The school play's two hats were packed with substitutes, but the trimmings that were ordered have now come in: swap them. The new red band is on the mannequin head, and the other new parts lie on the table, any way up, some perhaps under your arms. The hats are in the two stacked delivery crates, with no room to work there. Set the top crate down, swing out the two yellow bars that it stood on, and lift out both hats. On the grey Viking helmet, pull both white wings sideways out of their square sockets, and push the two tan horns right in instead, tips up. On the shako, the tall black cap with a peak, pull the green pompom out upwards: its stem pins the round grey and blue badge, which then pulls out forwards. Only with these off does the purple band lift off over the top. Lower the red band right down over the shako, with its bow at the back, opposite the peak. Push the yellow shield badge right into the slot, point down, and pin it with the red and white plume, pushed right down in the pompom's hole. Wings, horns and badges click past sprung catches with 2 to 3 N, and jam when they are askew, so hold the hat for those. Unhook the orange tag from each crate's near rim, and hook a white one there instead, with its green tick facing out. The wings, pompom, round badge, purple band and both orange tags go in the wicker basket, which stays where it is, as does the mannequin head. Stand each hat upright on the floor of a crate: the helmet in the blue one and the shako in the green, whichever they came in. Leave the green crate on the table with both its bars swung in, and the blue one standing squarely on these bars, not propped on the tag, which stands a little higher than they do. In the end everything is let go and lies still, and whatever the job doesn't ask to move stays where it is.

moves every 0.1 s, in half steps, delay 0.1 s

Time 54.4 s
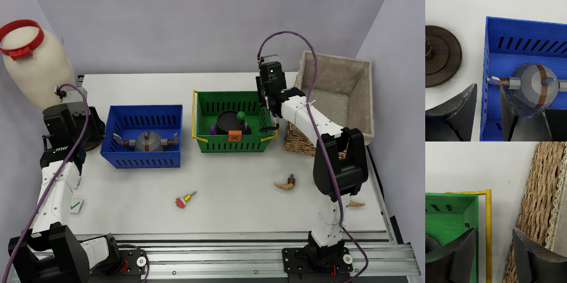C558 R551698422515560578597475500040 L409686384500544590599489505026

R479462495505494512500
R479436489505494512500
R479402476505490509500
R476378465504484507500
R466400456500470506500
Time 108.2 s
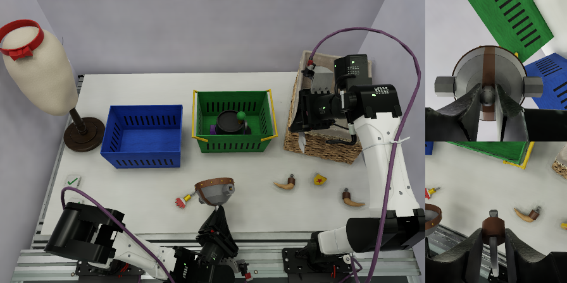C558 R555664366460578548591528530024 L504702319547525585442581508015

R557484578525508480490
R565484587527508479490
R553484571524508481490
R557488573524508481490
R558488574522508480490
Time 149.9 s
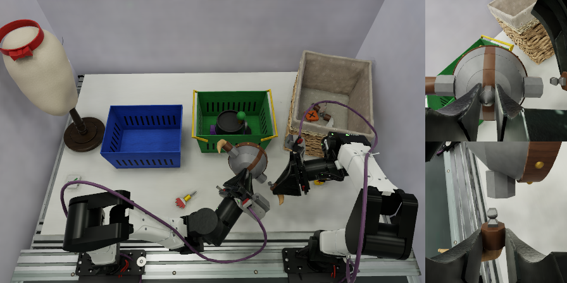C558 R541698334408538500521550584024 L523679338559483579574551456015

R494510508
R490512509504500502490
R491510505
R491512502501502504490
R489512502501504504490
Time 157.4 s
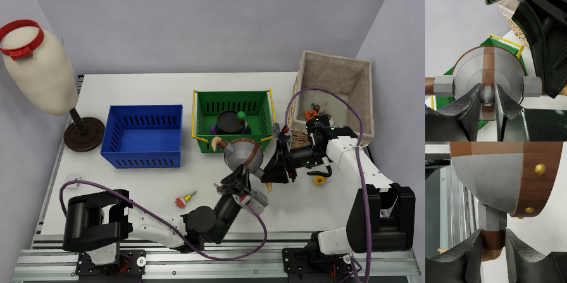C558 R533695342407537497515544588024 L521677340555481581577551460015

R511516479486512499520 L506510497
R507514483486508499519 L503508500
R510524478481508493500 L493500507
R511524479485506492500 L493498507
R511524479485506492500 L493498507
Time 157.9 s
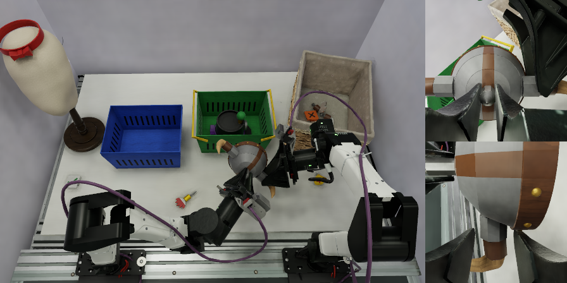C558 R533694341406533501517545588043 L523679338559483579574551456015

R511522482488504492500 L493496507
R522516486488504492500 L493490507
R533512489489502491500 L490484507500494494490
R543506491492502491500 L488484508500494494490
R546504491492500488500 L485484511500490494490
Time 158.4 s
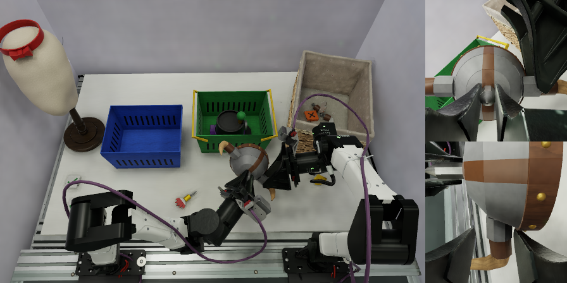C558 R534694340405531503518547586043 L524681338562484577571553454015

R536508489494496487500 L461478513500488492490
R526516482491494484500 L438474515499488487490
R518522478488494484500 L412468522497488484490
R514524480487494485500 L395448530494486478490
R514524482487494485500 L413438529494488476490
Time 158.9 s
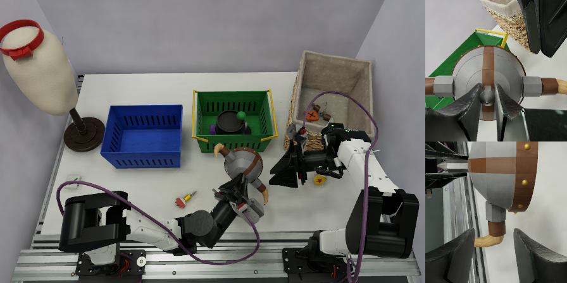C558 R538692341405530505519546587043 L519683337563486577570554453015

R515524484487494485500 L415444544488486481490
R515524484488496484500 L416462551484486491490
R515520487491496484500 L430484544483490499490
R513520488494496484500 L429486547479488503490
R512516492495498486500 L438488548474490507490
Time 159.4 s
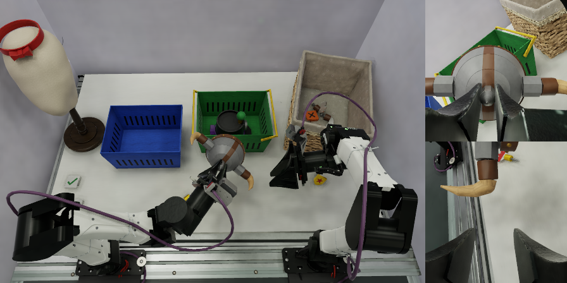C558 R538693340405531502518549585043 L505673343558485580577543453015

R509514495498498489500 L440492556467490511490
R506510497499500493500 L438478563464486511490
R503506500 L440460568460486506490
L440454568457486506490
L430456566454486506490
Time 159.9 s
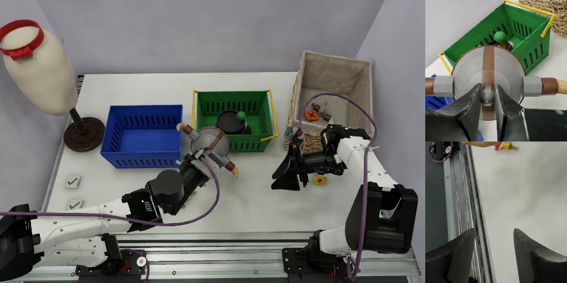C558 R540695339407536500519549585043 L495672353555506583576539447015

L423456561456486505490
L429460547463488504490
L428462546464488502490
L429464550464488502490
L429466553467486502490
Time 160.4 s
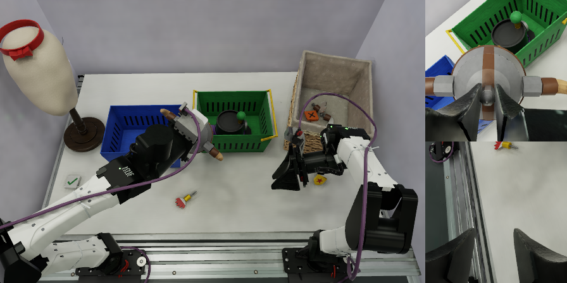C558 R540695339407537501520549585043 L484666364550530581577527443015

L422466557469486501490
L421466552470486500490
L421466552470488500490
L418472555473488500490
L416478553474490501490
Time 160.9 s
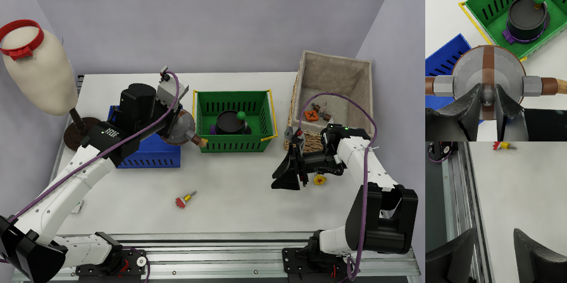C558 R540695339407537501520548585043 L471664375544549575581514444015

L414486551476490503490
L412494549477492504490
L414498548478494506490
L415504546481496506490
L421514541484496506490
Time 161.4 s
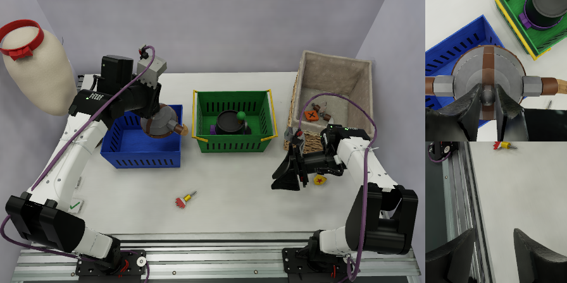C558 R540695339407537501520549585043 L457666385540564566585501447015

L430518533490498507490
L442518525493498507490
L451510523497498505490
L461494522
L466492519505498506490
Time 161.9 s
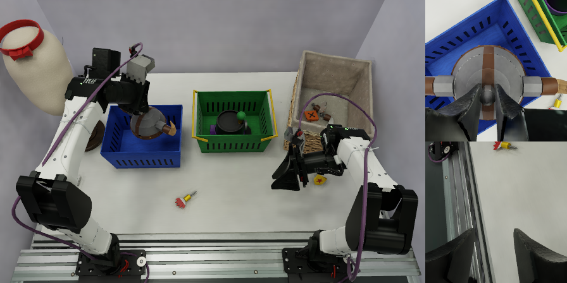C558 R540695339407537501520549585043 L447675390538572558586495449015

L471490515508498506490
L474492516508498506490
L472498514507498505490
L471504515507496505490
L469510517505496506490
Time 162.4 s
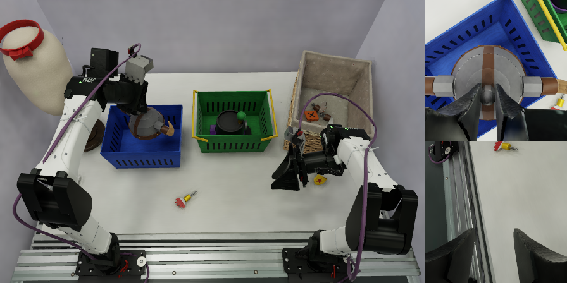C558 R540695339407536501520549585043 L446676391539572557585495448015

L472512517505496506490
L472506517508496506490
L475502517508496506490
L475498517508496506490
L476492516508496506490
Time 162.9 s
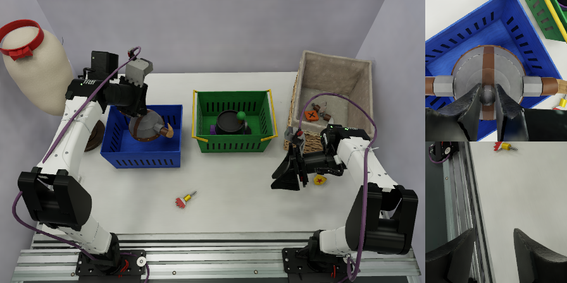C558 R540695339407536501520549585043 L445679391539573556585494448015

L476490516508496506490
L475492514508496506490
L478492514507496505490
L482492510507496505490
L490494507
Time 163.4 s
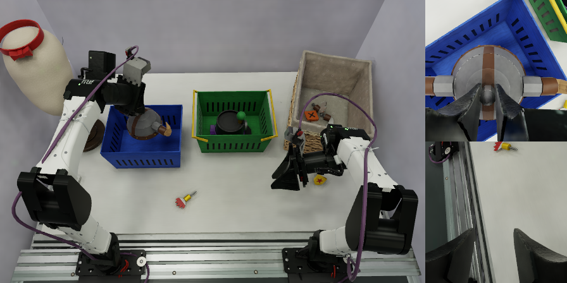C558 R540695339407536501520549585043 L443678392538572558586496449015

L494496503
L497498500
hold
hold
hold
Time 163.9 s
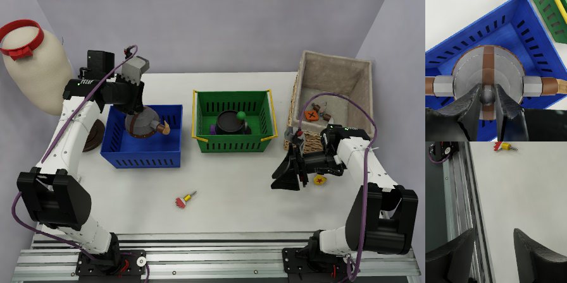C558 R540695339407536501520549585043 L442678393536572560586498450015

L502498496
L503498497
L503498497
L503498497
L503498497
L500498497
L500496497
L501494499
L501494499
L500520497503500497490
L497544497504502496490
